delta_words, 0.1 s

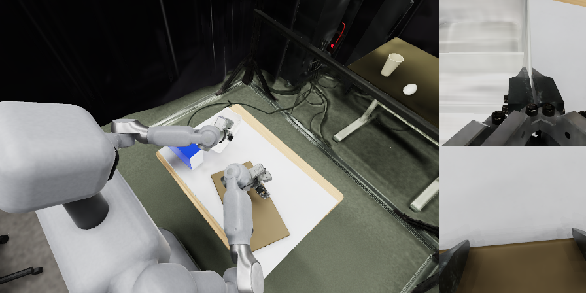R 216 1081 494, 52 83 23, 39 1 -92, 88. L 60 1025 773, 36 71 61, 83 5 -55, 3. Camera 1100, 0 83 56, 100 0 0

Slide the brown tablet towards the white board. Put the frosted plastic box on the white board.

R left 48 down 9 near 9 tipnear 1 ccw 6 tipleft 1 L up 3 tipaway 0 close 3
